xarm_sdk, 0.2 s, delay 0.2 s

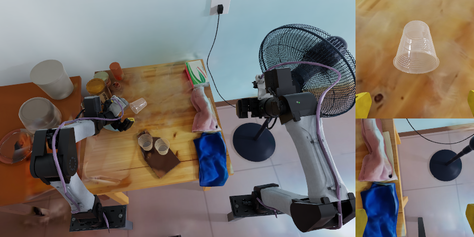R 281 -293 253, 51 1 -86, 0 -100 -1, 94. L 435 218 39, 58 -53 -63, -75 -64 -15, 94. Camera -99 -6 903, 49 -2 -87, -7 -100 -2
right.set_servo_cartesian([281.4, -293.1, 252.8, -179.3, -30.9, -0.3])
right.set_gripper_position(845)
left.set_servo_cartesian([435.4, 218.3, 38.7, -166.2, -49.9, -60.1])
left.set_gripper_position(843)

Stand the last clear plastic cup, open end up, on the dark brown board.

right.set_servo_cartesian([281.4, -293.1, 252.7, -179.3, -30.9, -0.3])
right.set_gripper_position(850)
left.set_servo_cartesian([439.0, 212.3, 48.5, -163.5, -52.5, -64.0])
left.set_gripper_position(846)
